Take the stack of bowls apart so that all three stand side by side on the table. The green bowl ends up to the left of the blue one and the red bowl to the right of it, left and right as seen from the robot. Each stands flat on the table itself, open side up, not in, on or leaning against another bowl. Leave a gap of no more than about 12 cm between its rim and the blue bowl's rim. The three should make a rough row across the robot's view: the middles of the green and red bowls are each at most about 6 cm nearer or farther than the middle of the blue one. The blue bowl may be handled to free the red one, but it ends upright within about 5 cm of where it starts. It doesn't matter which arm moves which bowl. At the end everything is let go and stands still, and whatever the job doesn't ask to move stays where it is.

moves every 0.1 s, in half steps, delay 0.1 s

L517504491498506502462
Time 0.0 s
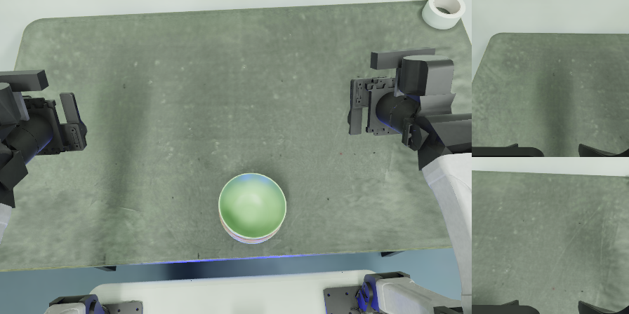C566 R564660343492571570599501510073 L415654334496562578600500505075

L531508484498512502462
L569518463496526506476
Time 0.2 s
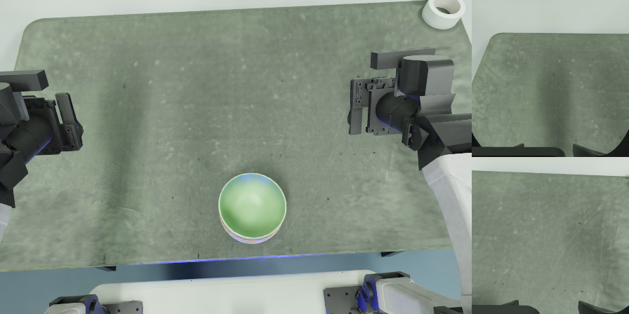C566 R564660343492571570599501510073 L416654334497562578600500504038

L600532443491540509500
L622548427487550515508
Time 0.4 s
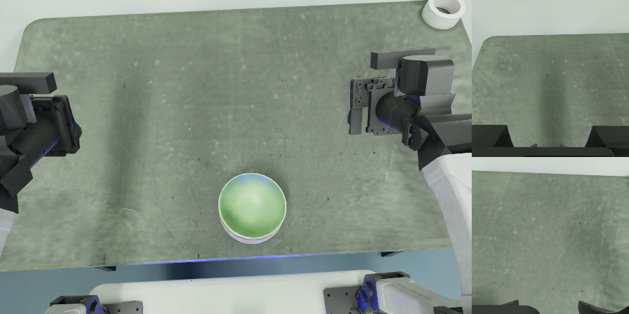C566 R564660343492571570599501510073 L425653331504561579600501493039

L622558421483552517500
L616566416478550520500
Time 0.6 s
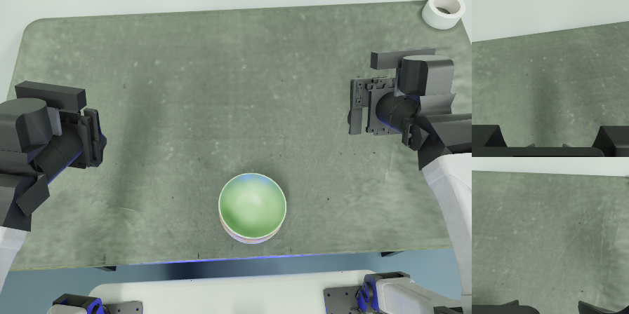C566 R564660343492571570599501510073 L437655326516561577597504477035

L612568416478548522500
L610568416480546523500
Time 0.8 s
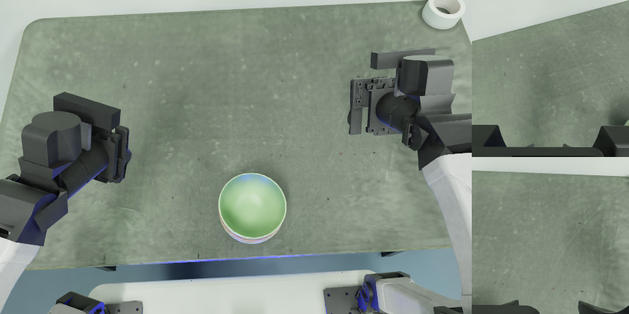C566 R564660343492571570599501510073 L449658320526564572592506462035

L608566418482546525500
L606566421482544525500
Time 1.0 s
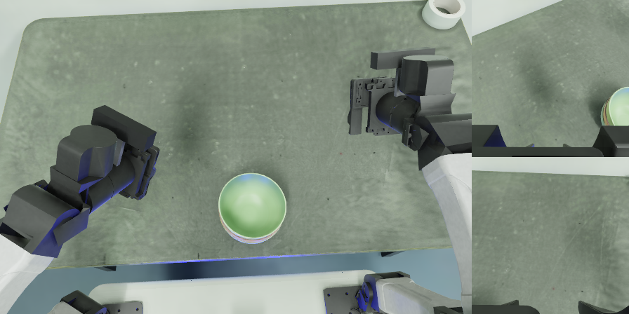C566 R564660343492571570599501510073 L460660313535567566584509447035

L608568426482544525500
L608570426482544525500
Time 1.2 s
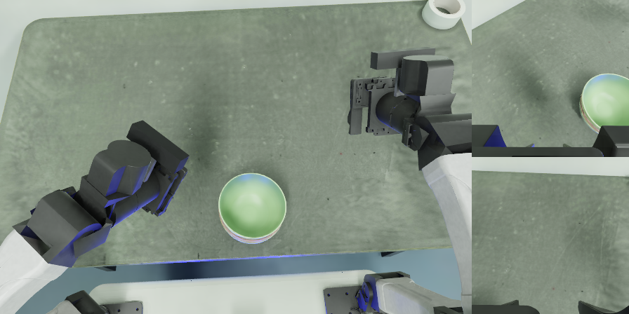C566 R564660343492571570599501510073 L471664307541571558575511434035

L610560428484544523500
L613550430489544519500
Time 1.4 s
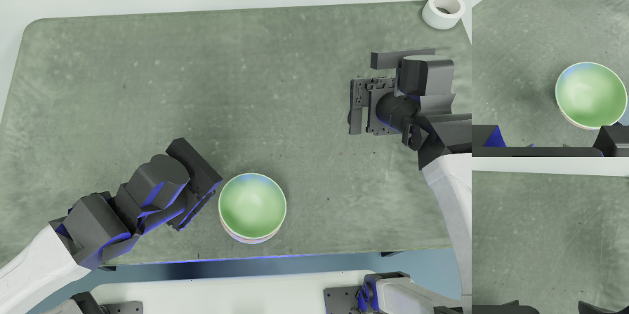C566 R564660343492571570599501510073 L481670301544576548564512424035

L619540434491546517500
L611534440493544516500
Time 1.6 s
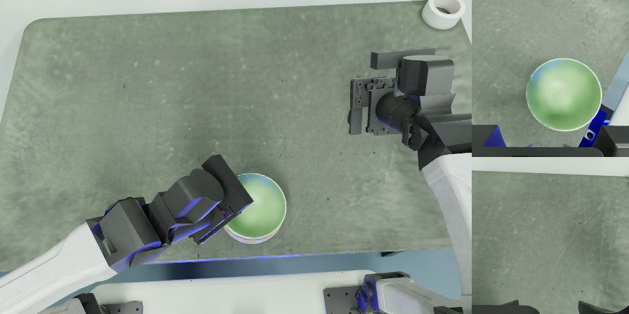C566 R564660343492571570599501510073 L491673295546579540553512416035

L602532445493542514500
L575526457493534510500
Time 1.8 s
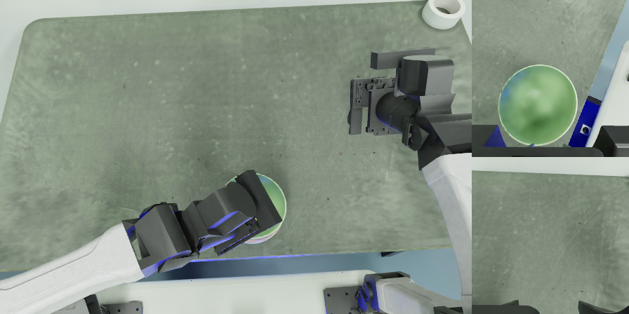C566 R564660343492571570599501510073 L500675291547582533542512410035

L557522466495526508500
L530516480496516506500
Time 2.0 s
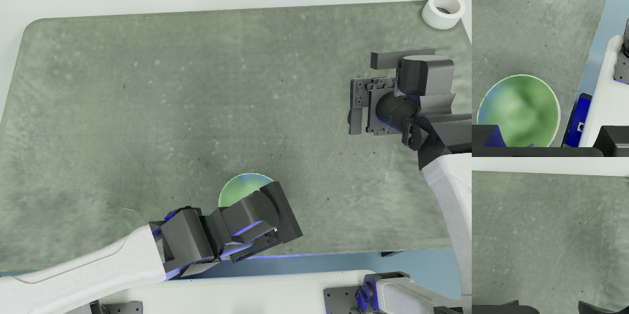C566 R564660343492571570599501510073 L505677288548583529536511407035

L515512489498510504500
L504510494498506504500
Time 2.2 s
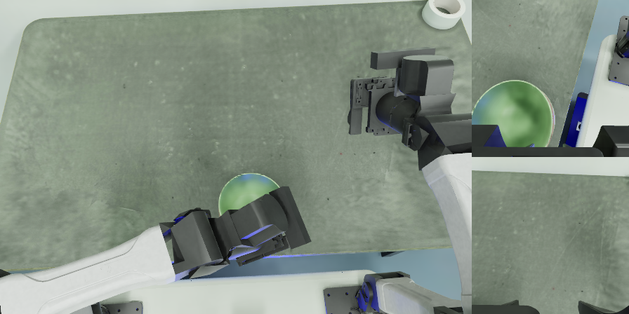C566 R564660343492571570599501510073 L507677287549583527534511407035

L502510496498506504500
L502510496500504504500
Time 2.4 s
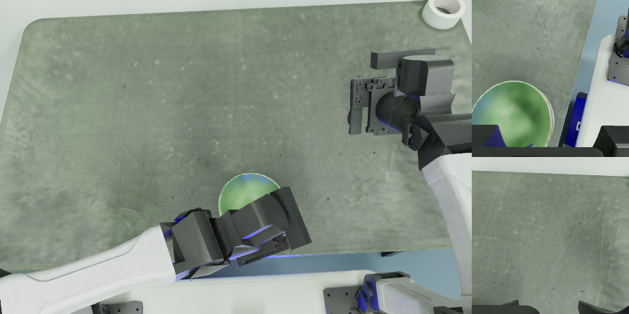C566 R564660343492571570599501510073 L507677287549583527533511406035

L502510496500504504500
L502508496
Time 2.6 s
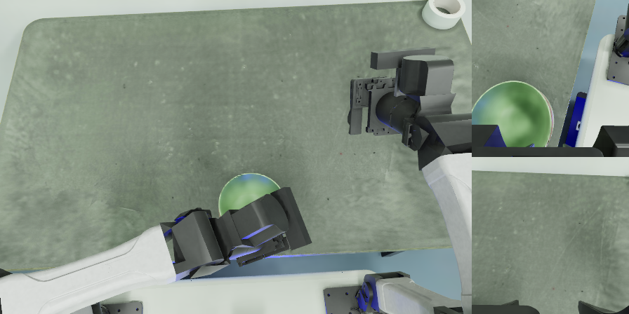C566 R564660343492571570599501510073 L507677287549583527533511406035

L502506496
L500504498
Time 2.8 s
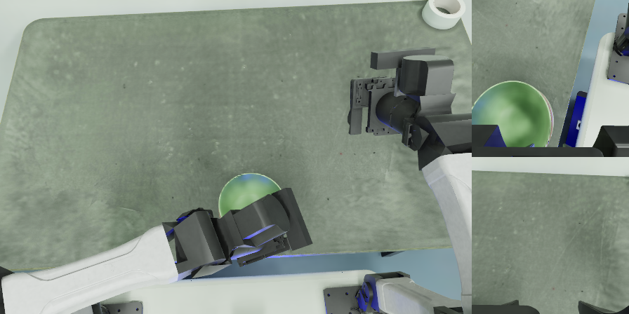C566 R564660343492571570599501510073 L507678287548583527532511406035

hold
hold
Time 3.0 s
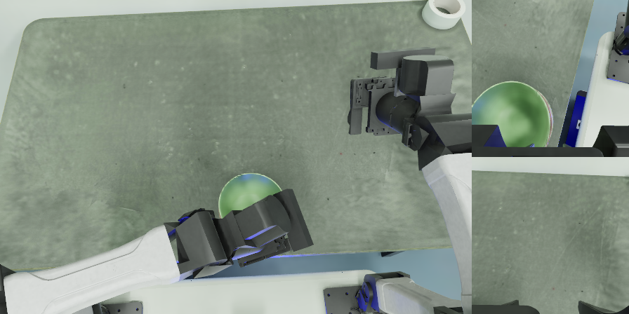C566 R564660343492571570599501510073 L507678287548583526532512406035

hold
L506516502
L514532505
L523550510498500502500
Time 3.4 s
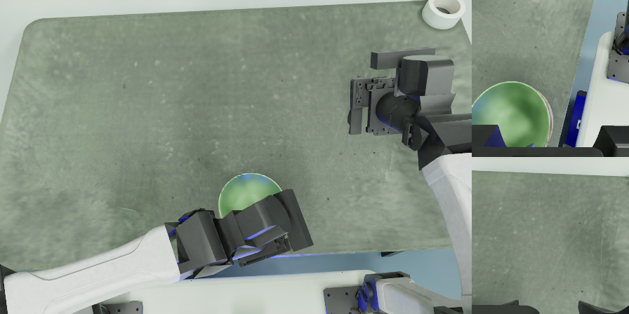C566 R564660343492571570599501510073 L508679287548583527532512406035

L527566512
L521564510
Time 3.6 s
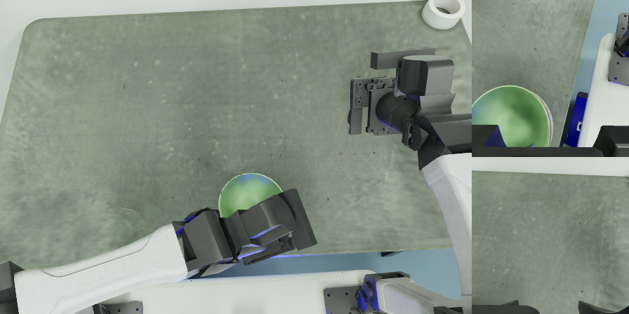C566 R564660343492571570599501510073 L511682288548584526531511406035

L513556509
L510536507
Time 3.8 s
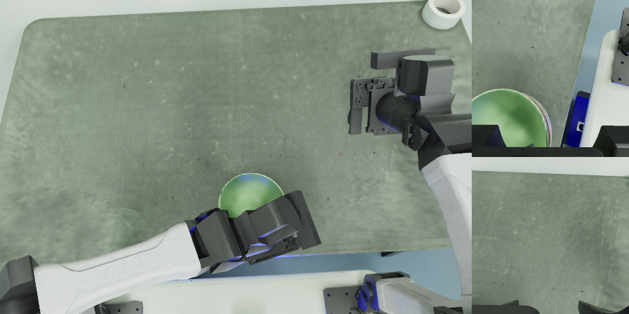C566 R564660343492571570599501510073 L512687288547585525531511406035

L506522506
L500516504
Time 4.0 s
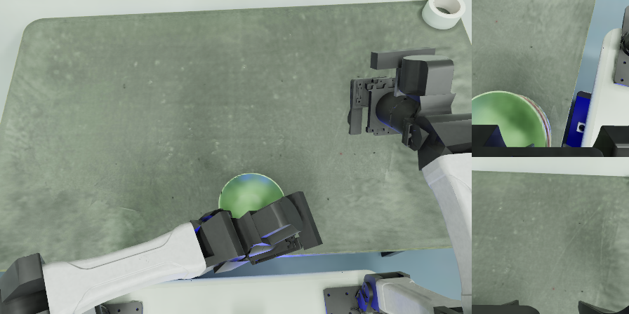C566 R564660343492571570599501510073 L513688289548584526531511406035

L496518504
L492518501
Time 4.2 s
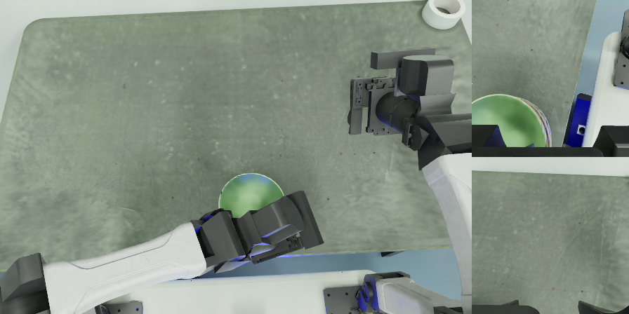C566 R564660343492571570599501510073 L514687289549583526531511406035

L492520501
L492516499498500504465
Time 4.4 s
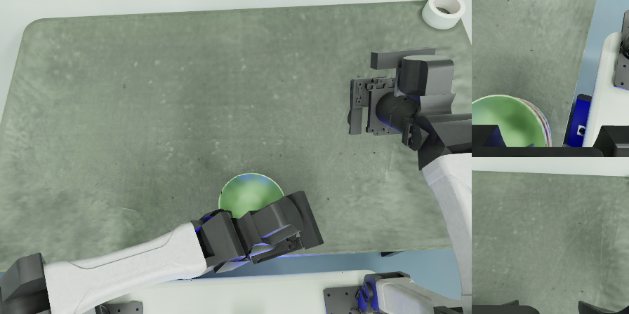C566 R564660343492571570599501510073 L513689289548584526531511406035

L496510502498500502465
L498504502500500500479
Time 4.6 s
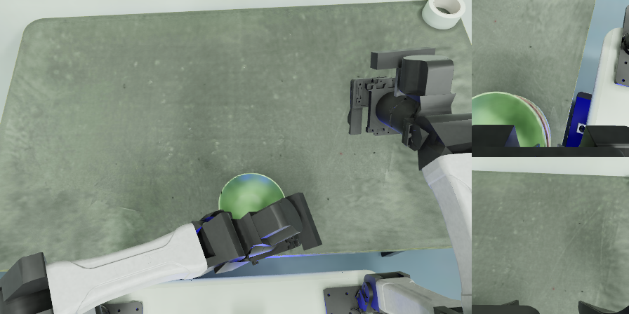C566 R564660343492571570599501510073 L513689289548584525531511405001

hold
hold
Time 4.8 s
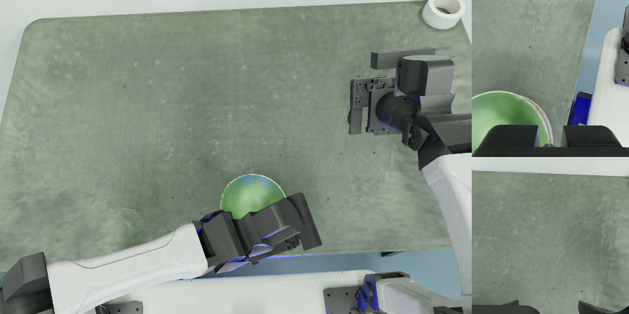C566 R564660343492571570599501510073 L513690289548584525530511405001

hold
L496482500500498498499
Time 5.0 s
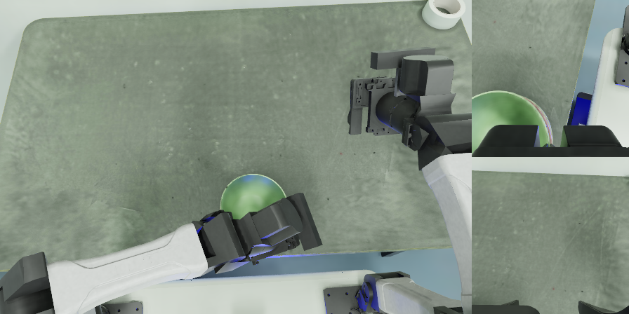C566 R564660343492571570599501510073 L513690289548584525530511405001

L494464500
L492426499503500492499
L490388499505500488499
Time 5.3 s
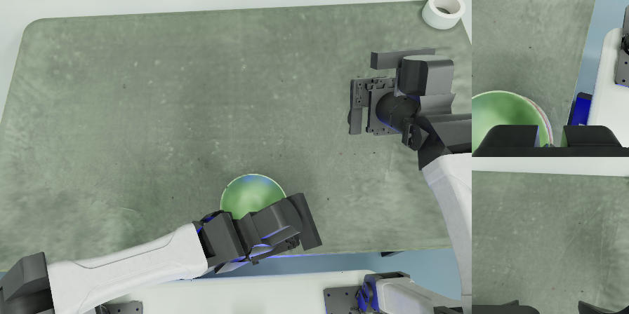C566 R564660343492571570599501510073 L513689289547584525530511405001

L492376499507498484499
L494376504507498482499
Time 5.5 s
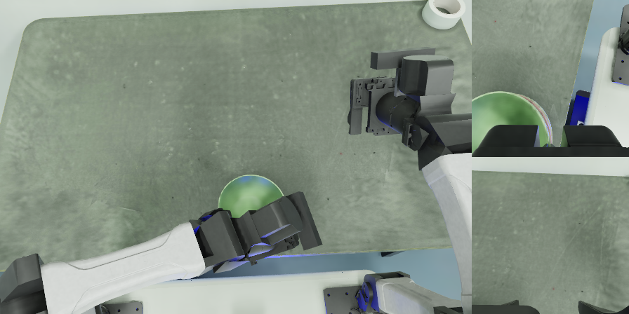C566 R564660343492571570599501510073 L513682288549583525530511405001

L492410503507498486499
L490446501504498494499
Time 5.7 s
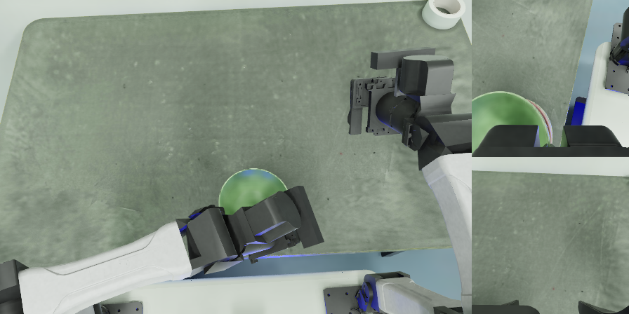C566 R564660343492571570599501510073 L513675288553581526530511405001

L490468501
L492470503
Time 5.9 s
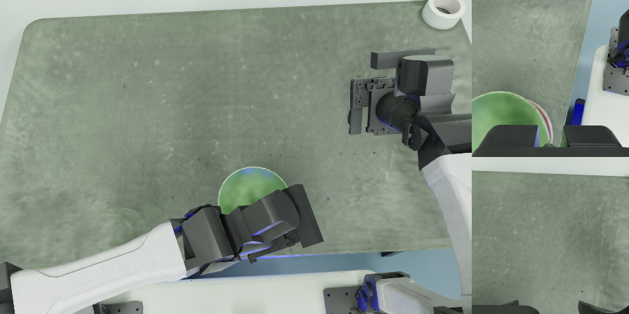C566 R564660343492571570599501510073 L512675288552581526530511405001

L496468506502498494499
L500466506504498494499
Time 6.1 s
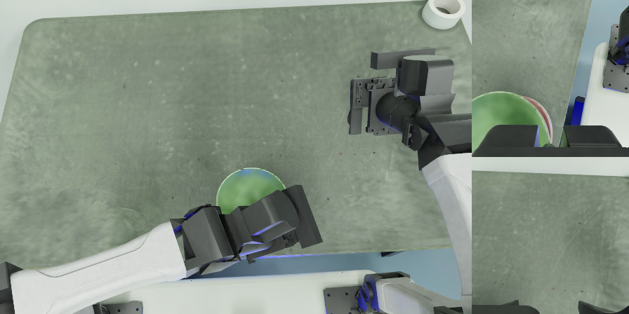C566 R564660343492571570599501510073 L512676288552582525530510405001

L500466506505498492499
L502470506505498492499
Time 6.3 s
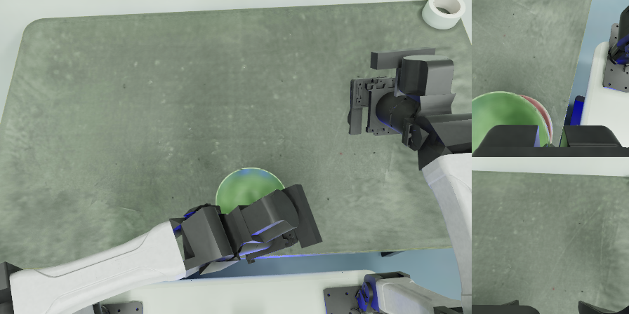C566 R564660343492571570599501510073 L512674288552581526530510405001

L500480506502498494499
L500490504
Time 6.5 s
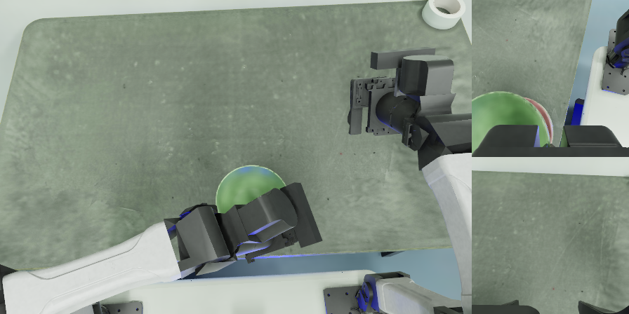C566 R564660343492571570599501510073 L512671288554580527531511405001

hold
L500504502
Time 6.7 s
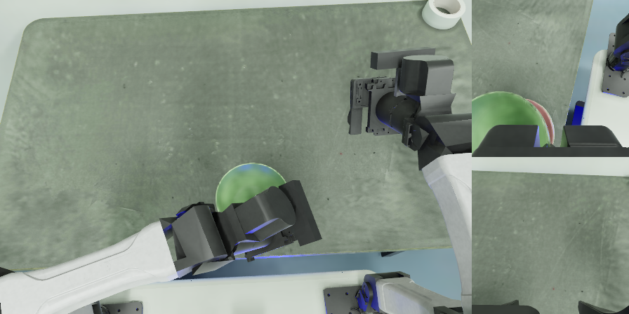C566 R564660343492571570599501510073 L512671288555579527531511406001

L500504500
L500504500
L500504500
L500504500
L500504500
L500504500
L500504500
hold
L500504500
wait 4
L484498499
L470490500500498502499
L426490499500494500499
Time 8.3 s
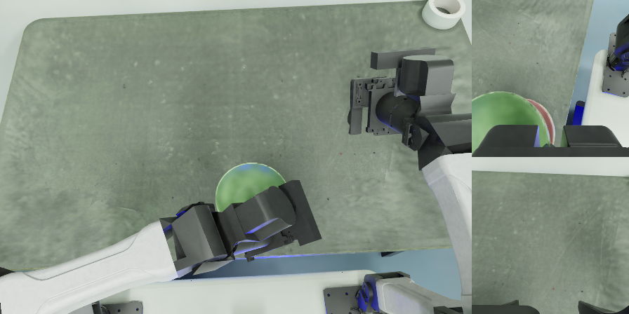C566 R564660343492571570599501510073 L511671289554580527532511406001

L386490496500490500499
L354492493500488500499
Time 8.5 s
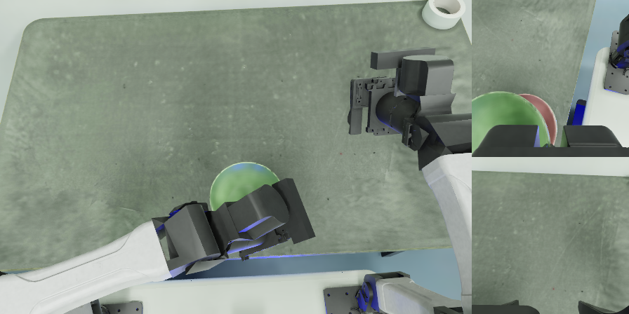C566 R564660343492571570599501510073 L504670289553580529535511407001

L350492491500490498499
L354514489500492498499
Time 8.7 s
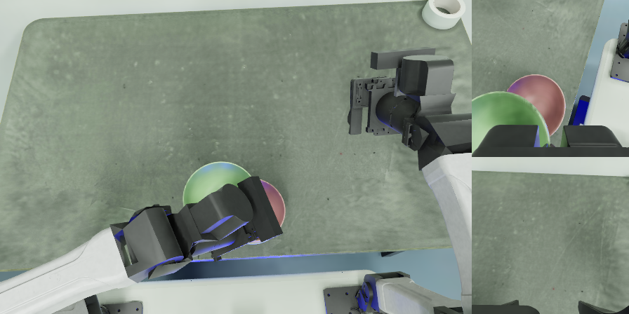C566 R564660343492571570599501510073 L491668289553578533540511409001

L359538486496494502499
L387576484496498504499
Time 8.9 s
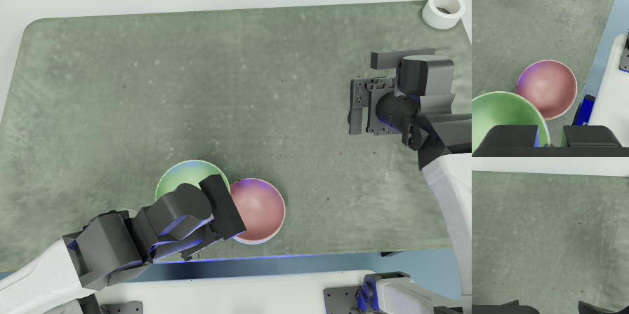C566 R564660343492571570599501510073 L478669290552577537546512412001

L415600484494502504499
L455610485496508502499
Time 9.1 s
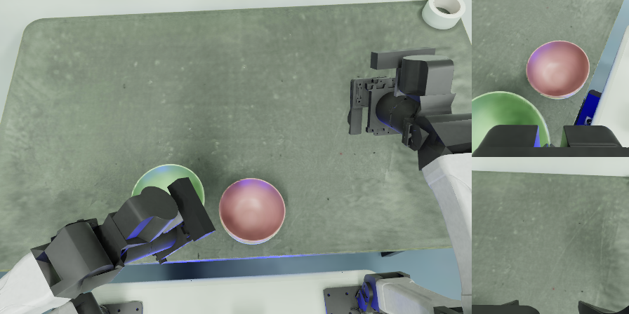C566 R564660343492571570599501510073 L468677288548579537548512413001

L486602495498510496499
L512578503505510490499
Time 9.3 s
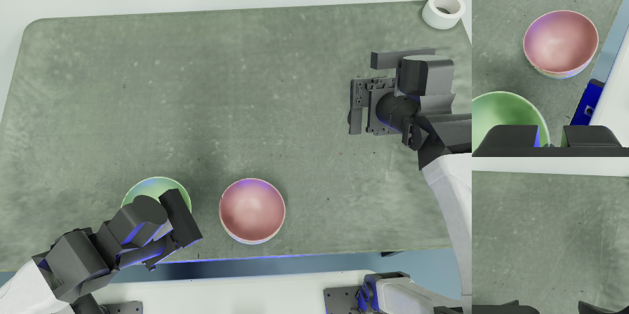C566 R564660343492571570599501510073 L464687286545583534548510413001

L523560510507510486499
L525540512509508487499
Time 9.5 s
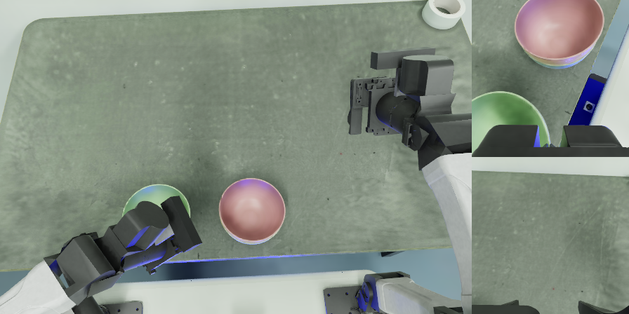C566 R564660343492571570599501510073 L463694286545583533547510412001

L525528512509508487499
R487506487500490500463 L521516510507506488499
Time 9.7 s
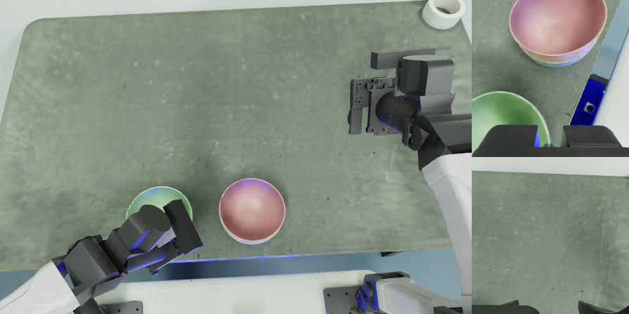C566 R564660343492571570599501510073 L464697287546582534547510412001

R476512474500480498463 L520508507505506490499
R450530442500458496476 L516504505505506492526
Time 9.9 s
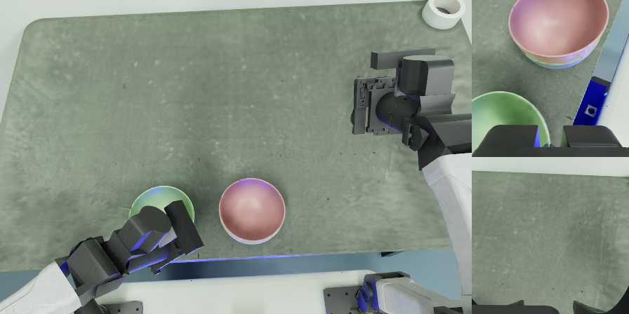C566 R564660343491570571599501511039 L465698287548581535547511412001

R422548414496438496500 L512504501502506494526
R401562395494420496508 L506488496500506496521
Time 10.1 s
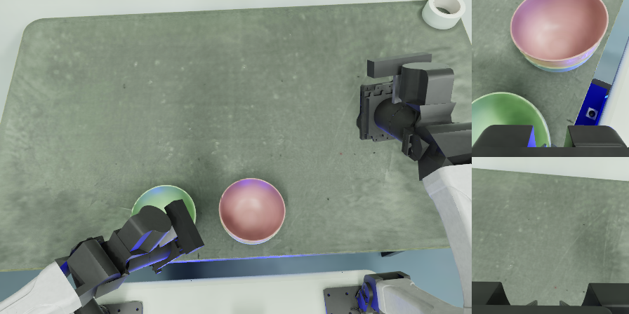C566 R559662337484569570597499523039 L466697288549579536547511412027

R394564392494412494500 L501472492500506498500
R394568388494410494500 L509436489506518496500
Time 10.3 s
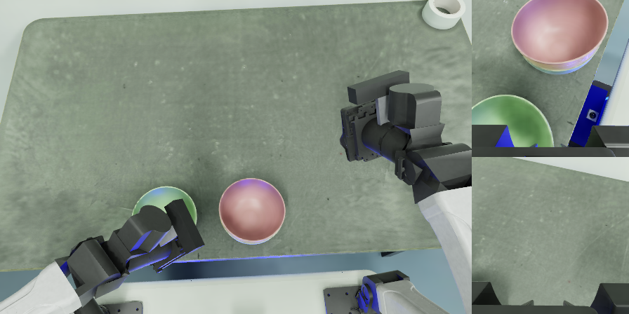C566 R551665329470570565590499544035 L466697288549580536547511412027

R394570384494410494500 L519404487513528493500
R400570382494410494500 L543426485525548490500
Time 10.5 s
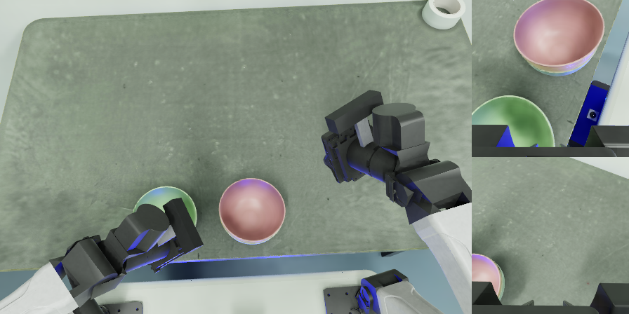C566 R542670321456570556577498563035 L467689289551577538544514412027

R402568383495412492500 L560466478531564490500
R404568383495412492500 L568504473534574494474
